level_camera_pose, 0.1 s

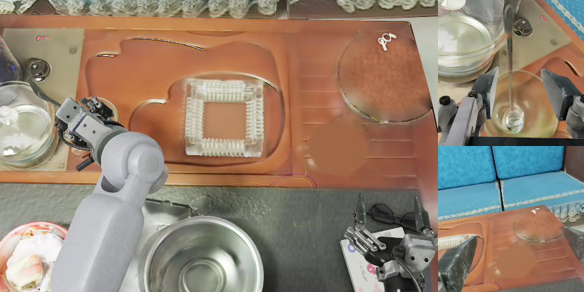R 275 853 253, 6 26 96, 100 2 -7, 88. L -291 992 473, -53 60 59, 60 -23 77, 46. Camera 1125, 0 93 37, 100 0 0
R569713313506526596600502493088 L427748368447560559560477577046

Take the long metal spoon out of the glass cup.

L426749369447560560560478577024
